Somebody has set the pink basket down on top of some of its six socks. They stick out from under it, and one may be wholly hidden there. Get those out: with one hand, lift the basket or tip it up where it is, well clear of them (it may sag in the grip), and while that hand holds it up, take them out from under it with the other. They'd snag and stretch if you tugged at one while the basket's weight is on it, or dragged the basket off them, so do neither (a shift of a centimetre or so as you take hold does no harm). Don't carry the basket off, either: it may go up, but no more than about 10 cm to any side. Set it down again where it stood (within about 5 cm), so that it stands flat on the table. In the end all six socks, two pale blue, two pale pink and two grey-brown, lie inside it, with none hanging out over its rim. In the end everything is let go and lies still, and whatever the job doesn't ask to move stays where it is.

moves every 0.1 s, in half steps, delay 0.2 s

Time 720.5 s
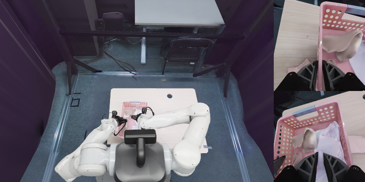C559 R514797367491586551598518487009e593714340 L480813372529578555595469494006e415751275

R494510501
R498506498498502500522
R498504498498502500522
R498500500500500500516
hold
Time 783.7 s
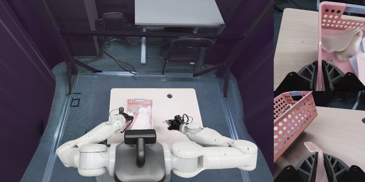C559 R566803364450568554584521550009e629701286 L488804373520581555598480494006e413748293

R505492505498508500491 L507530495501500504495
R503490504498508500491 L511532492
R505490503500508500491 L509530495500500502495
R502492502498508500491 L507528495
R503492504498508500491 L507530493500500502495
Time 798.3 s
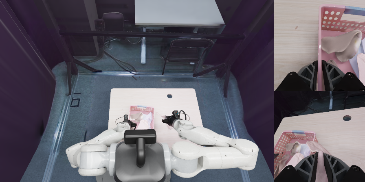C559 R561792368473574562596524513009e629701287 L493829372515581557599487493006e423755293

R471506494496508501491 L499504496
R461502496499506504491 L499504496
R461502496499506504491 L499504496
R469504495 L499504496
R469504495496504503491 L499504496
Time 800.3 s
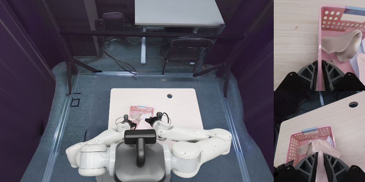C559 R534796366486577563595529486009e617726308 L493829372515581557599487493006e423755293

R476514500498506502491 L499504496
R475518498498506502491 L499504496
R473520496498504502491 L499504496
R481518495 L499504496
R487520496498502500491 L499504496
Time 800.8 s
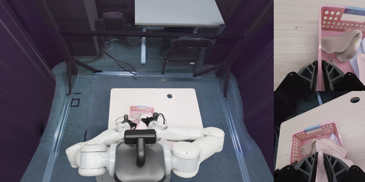C559 R529799367487577563594530482009e612731311 L493829372515581557599487493006e423755293

R493526497 L499504496
R493532497 L499504496
R493532497498502500491 L499504496
R495524497 L499504496
R493524497 L499504496
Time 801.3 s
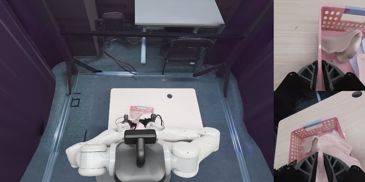C559 R526805366488577562593530480009e609735313 L493829372515581557599487493006e423755293

R491528497 L499504496
R491532497 L499504496
R490530498 L499504496
R493524497 L499504496
R487520496 L499504496
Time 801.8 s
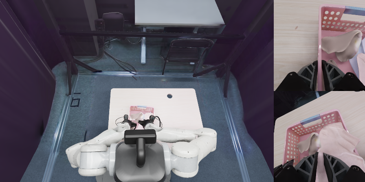C559 R524812366488578562593530479009e606738313 L493829372515581557599487493006e423755293

R482520499 L499504496
R475522498 L499504496
R476522500 L499504496
R481518497 L499504496
R482514499 L499504496
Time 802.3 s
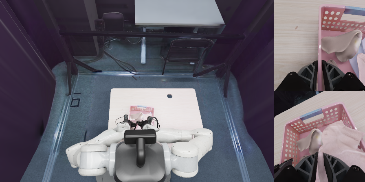C559 R520817367489578562593530479009e601742314 L493829372515581557599487493006e423755293

R480514499 L499504496
R480512499 L499504496
R481512497 L499504496
R484512498 L499504496
R486510498 L499504496
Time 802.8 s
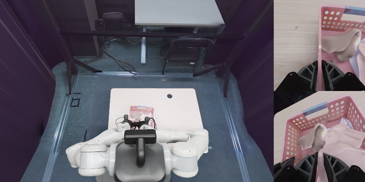C559 R516820367488578562593530480009e598745315 L493829372515581557599487493006e423755293

R488508498 L499504496
R491508497 L499504496
R495504497500500500521 L499504496498500502525
R500502498500500500521 L499504496498500502525
R502502498500500500516 L500500500500500500518
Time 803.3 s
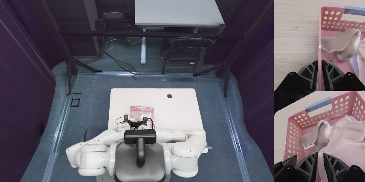C559 R513821367488578562593531480013e595746316 L493830371514581556599488493012e423755293

L505496503
R496500499 L505496503
R496500499 L502496502
R496500499 L502496502
R496500499500500500515 L502496502
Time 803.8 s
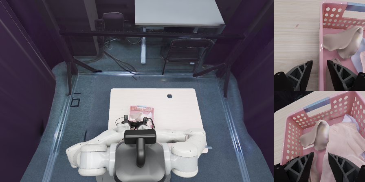C559 R514822367489578562593530479028e595746315 L493830371513582556599488493029e423755293

R498500498500500500515 L502496502
R493498497500498502510 L506496501
R491496497 L510496499
R491496497 L510496499
R491496497 L510496499
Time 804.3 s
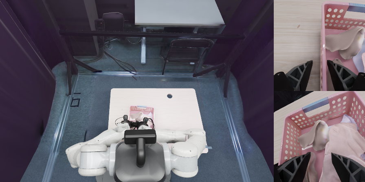C559 R515822367489578562593530479040e595746315 L492830371513582556599489494029e422755293

R491496497 L510496499
R491496497 L510496499
R490496498 L510496499
R490496498 L510496499
R491496497 L510496499
R491496497 L510496499
R490496498 L510496499
R500488498 L510486497
R508480497 L510474497
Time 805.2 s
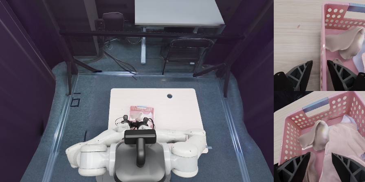C559 R515822367489578562593530479041e595746315 L492830371513582556599489494029e422755293

R516476498 L508468497
R522478499 L504468497
R518486501 L500478498
R521484503500502500507 L491482497
R525480502500502502507 L487480496
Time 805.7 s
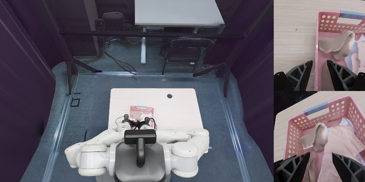C559 R517818366487578562593531480043e600743314 L495824370515581556599487492029e421754293

R529478504501502504500 L490474498
R531478503 L490474498
R527484502 L490482499
R525484502500502502510 L484486500500498498517
R527482502501502504510 L479484497499498496517
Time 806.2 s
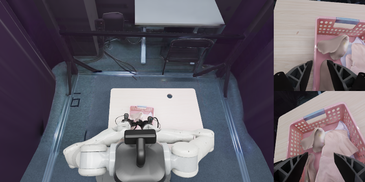C559 R521813366485577562592534480049e605740312 L494818369515581556599487492029e419753292

R531480503501502504506 L475480498499498496509
R531480502501502504500 L479478497499498496500
R525486502 L482486501500498498500
R524486500498502502510 L482488501499500496517
R524480500499502504510 L478488499499500492517
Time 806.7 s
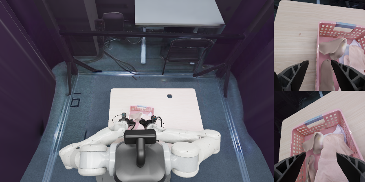C559 R525808366481576563590539481059e611735309 L491813368519581556598482493045e414750290

R531478502501502504505 L472486500501498492510
R529478502 L471486498501498494500
R525486502500502500500 L477492497
R523484503501502504511 L478492499499498496517
R527480502501502504511 L477488497499498492517
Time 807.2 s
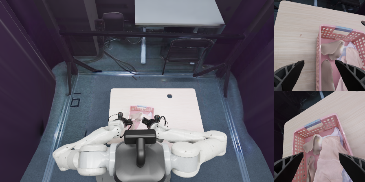C559 R529803365478575562588542481068e616730306 L488809368525579556596475493062e409745288

R531480502500502502506 L472486500499498492509
R529480502501502504500 L473486498499500492500
R525484502 L476490500
R518494501 L484498500
R508500501 L492500501
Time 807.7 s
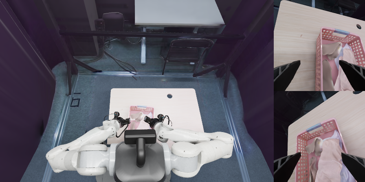C559 R533798365474573563586547481078e620725303 L484805367531577555594467493079e404740286

R506500501 L492502501
R506500501 L492502501
R506500501 L492502503
R506500501 L492502503
R504500501 L492502501
L494502501
L496502501
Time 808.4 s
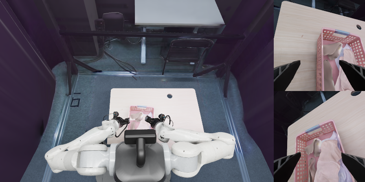C559 R534798365475573563586547480078e621723302 L484805367531577555594467493079e403739285

hold
hold
hold
hold
hold
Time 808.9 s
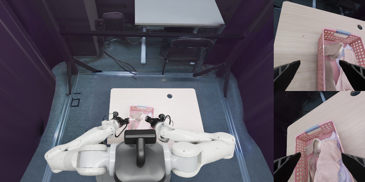C559 R534798365475573563586547480078e621723302 L483805367531577555594467493079e403739285

hold
hold
hold
hold
hold
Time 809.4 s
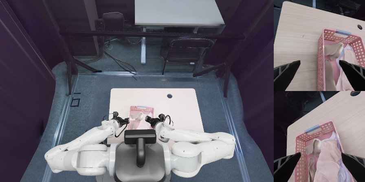C559 R534798365475573563586547480078e621723302 L483805367531577555594467493079e403739285

hold
hold
hold
hold
hold
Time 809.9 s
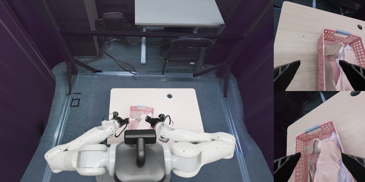C559 R534798365475573563586547480078e621723302 L483805367531577555594467493079e403739285

done
